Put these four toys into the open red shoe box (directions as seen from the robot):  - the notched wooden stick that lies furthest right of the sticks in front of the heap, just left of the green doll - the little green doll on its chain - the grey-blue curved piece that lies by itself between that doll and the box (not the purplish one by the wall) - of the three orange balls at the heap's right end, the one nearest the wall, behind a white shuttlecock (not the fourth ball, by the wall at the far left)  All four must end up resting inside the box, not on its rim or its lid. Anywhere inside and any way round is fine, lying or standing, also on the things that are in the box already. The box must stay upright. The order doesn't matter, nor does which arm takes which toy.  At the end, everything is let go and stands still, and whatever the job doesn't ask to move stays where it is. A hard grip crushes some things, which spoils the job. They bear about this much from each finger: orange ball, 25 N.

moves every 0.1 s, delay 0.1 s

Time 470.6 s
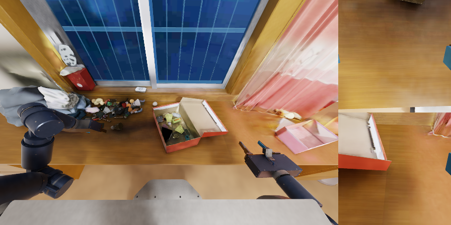C550 R606633311500538593600498501092e606607169 L395643335504595531600496498092e373624275 E500550

B506501478
B506501479
B506501479
B506501479
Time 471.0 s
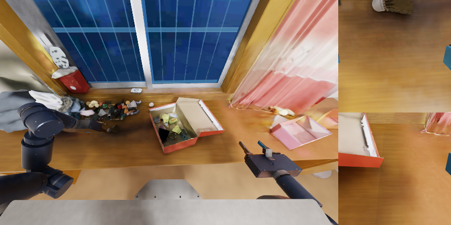C550 R606633311501538593600498500092e605607169 L395643336504595531600496497092e373624275 E500550

B507501478
B507501478
B507500478
B506500478
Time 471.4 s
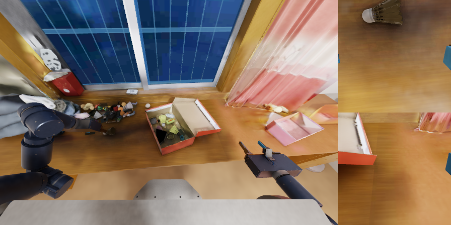C550 R606631309501538593600498500092e606606167 L395641333504595531600496498092e373622273 E500550

B506500478
B506500478
B507500478
B507500479
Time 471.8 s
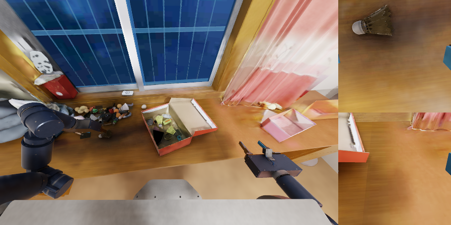C550 R605635309499538593600498502092e607609167 L394645330504595531600496499092e372626269 E500550

B507500479
B507500479
B506500478
B506500478
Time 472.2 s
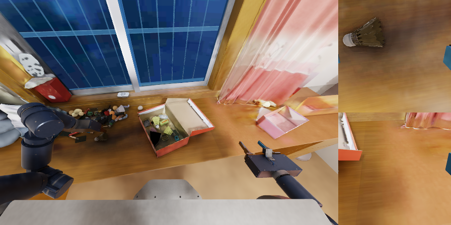C550 R605635309499538593600498502092e607609167 L394645330504595531600496499092e372626269 E500550

B506500478
B507501478
B507501478
B507501478
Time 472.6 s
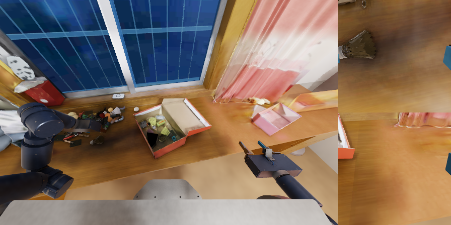C551 R605635309499538593600498503092e608609167 L394645328503595531600496500092e373626268 E500550

B507500478
B507500478
B507500479
B507500479
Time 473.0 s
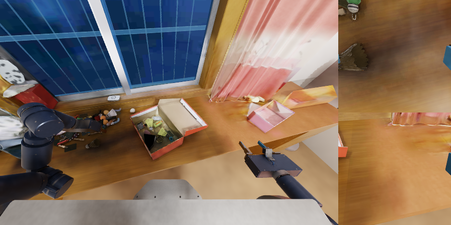C550 R607632309499538593600498502092e609606167 L396642330504595531600496499092e374623269 E500550

B506500479
B506500478
B506500478
B507501478
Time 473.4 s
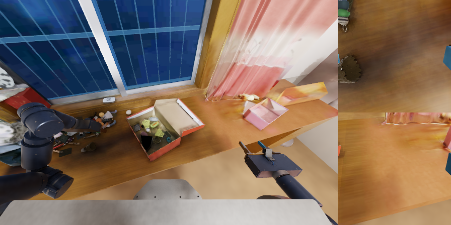C550 R608632308500538593600498501092e608606166 L397642331504595531600496498092e375623270 E500550

B507501478
B507501478
B507500479
B506500478
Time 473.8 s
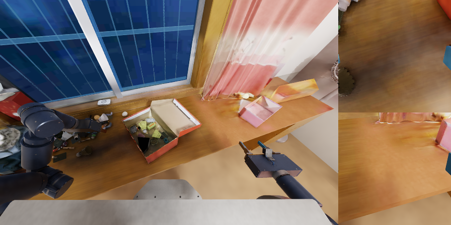C550 R608631306501538593600498500092e607605164 L397640331504595531600496498092e375622270 E500550

B506500478
B506501478
B507501478
B507501478
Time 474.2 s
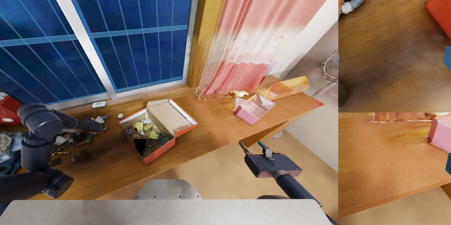C550 R607632309501538593600498500092e605606167 L396642334504595531600496497092e373623274 E500550

B507501479
B505500484
B504500490
B503500495
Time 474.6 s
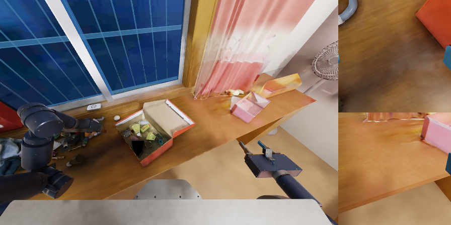C550 R604633310500538593600498501092e604608168 L394643333504595531600496498092e371624273 E500550

hold
hold
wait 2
L495500503500496500500e500500500
L481500509500484498500e501499502
